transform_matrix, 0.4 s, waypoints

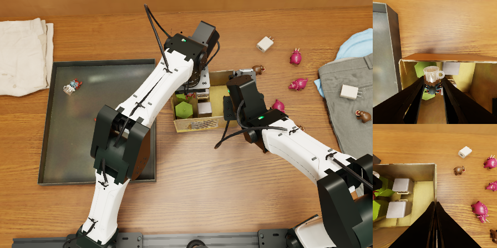R 386 -117 90, 66 2 -75, 5 -100 1, 4. L 423 18 89, 17 0 -99, 6 -100 1, 35. Camera 17 29 898, 34 0 -94, -2 -100 -1
right matrix: 0.750 0.046 0.660 0.386 0.042 -0.999 0.021 -0.117 0.660 0.012 -0.751 0.090; gripper: 0.004
left matrix: 0.984 0.062 0.169 0.423 0.064 -0.998 -0.004 0.018 0.168 0.014 -0.986 0.089; gripper: 0.035

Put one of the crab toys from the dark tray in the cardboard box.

right matrix: 0.751 0.050 0.658 0.386 0.041 -0.999 0.029 -0.117 0.659 0.005 -0.752 0.090; gripper: 0.000
left matrix: 0.985 0.078 0.154 0.424 0.071 -0.996 0.050 0.030 0.157 -0.039 -0.987 0.067; gripper: 0.000
